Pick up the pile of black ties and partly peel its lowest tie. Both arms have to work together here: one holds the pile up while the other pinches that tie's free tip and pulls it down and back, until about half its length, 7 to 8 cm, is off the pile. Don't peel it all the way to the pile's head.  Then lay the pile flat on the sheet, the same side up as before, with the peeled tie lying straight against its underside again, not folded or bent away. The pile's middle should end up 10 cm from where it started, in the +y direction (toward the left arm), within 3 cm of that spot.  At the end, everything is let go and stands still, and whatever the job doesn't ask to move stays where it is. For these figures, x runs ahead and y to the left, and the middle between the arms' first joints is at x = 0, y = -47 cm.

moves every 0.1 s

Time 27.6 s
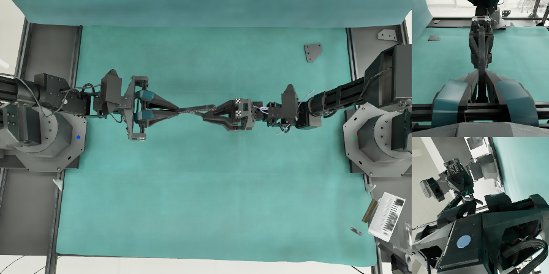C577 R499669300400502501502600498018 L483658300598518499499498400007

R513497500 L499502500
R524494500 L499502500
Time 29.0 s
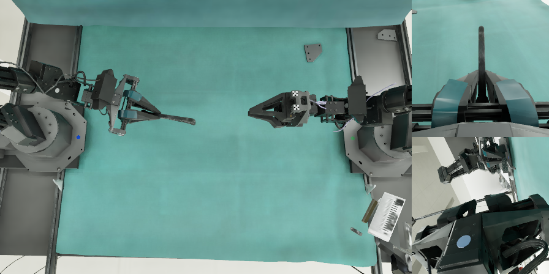C577 R526649298400499500499600500018 L469673301590538480478501402007

R512482498 L472529501501511511494
R510485498 L476525502500508509494
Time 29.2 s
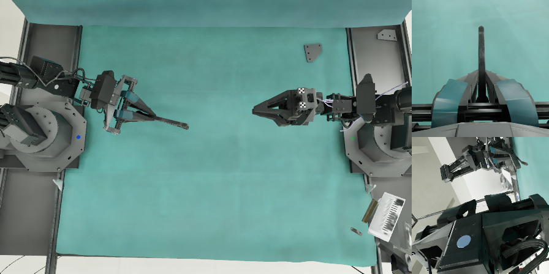C577 R528645298400499501499600500018 L464678302586544475472501404007

R509491498 L478524503500507508494
R507494498 L480523501501507508494
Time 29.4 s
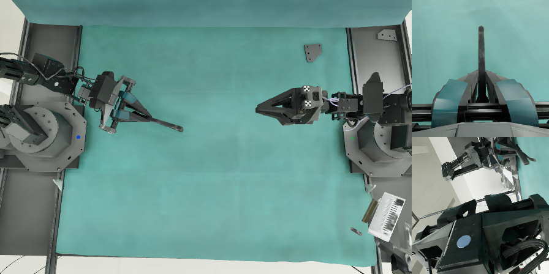C577 R529642298400499501499600500018 L461682302583548471467499406007

R506497498 L483521502501505507494
R503502499 L488519503500503504494
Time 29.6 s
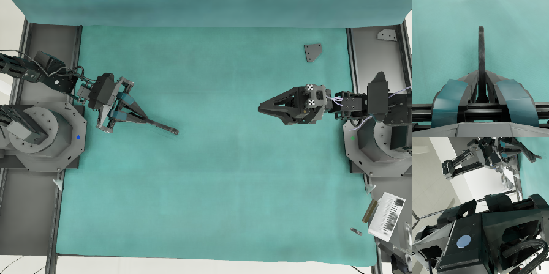C577 R530640298400499501499600500018 L458685302580551468464499407007

R502506499 L492517503500502503494
R501506499 L495513504
